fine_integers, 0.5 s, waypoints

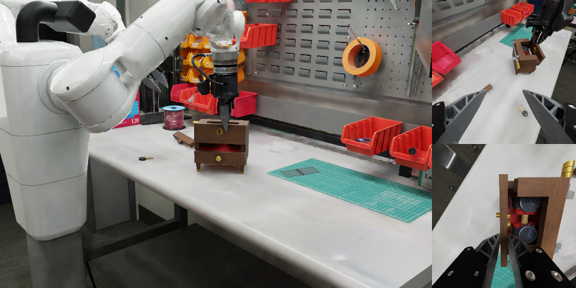R 502 -64 145, 1 -1 -100, 81 59 0, 12. L 493 238 222, 35 -57 -74, -86 -52 0, 68. Camera -434 -978 471, 67 69 -28, 72 -70 0
50183,-6421,14514,14202,27829,-108,1164,49251,23807,22188,23015,-12979,8891,6754

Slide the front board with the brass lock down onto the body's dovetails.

50147,-6488,13084,14135,27840,-122,0,49249,23874,22152,23008,-12984,8877,6668
